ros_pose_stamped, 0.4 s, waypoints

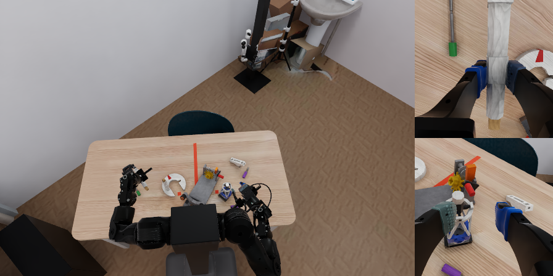R 219 -200 198, 82 42 -38, 51 -84 17, 43. L 321 275 142, 33 -1 -94, 50 -85 19, 20. Camera -162 -38 1334, 50 -3 -86, -8 -100 -1
right_pose: {position: {x: 0.2188, y: -0.1997, z: 0.1975}, orientation: {x: -0.786, y: -0.269, z: -0.551, w: 0.079}}
right_gripper: {position: 0.0432}
left_pose: {position: {x: 0.3210, y: 0.2747, z: 0.1417}, orientation: {x: 0.947, y: 0.273, z: 0.160, w: 0.053}}
left_gripper: {position: 0.0200}

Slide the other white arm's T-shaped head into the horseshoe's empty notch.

right_pose: {position: {x: 0.2162, y: -0.1702, z: 0.1912}, orientation: {x: -0.687, y: -0.345, z: -0.639, w: 0.025}}
right_gripper: {position: 0.0435}
left_pose: {position: {x: 0.2933, y: 0.2355, z: 0.2205}, orientation: {x: 0.949, y: 0.206, z: 0.142, w: 0.193}}
left_gripper: {position: 0.0000}
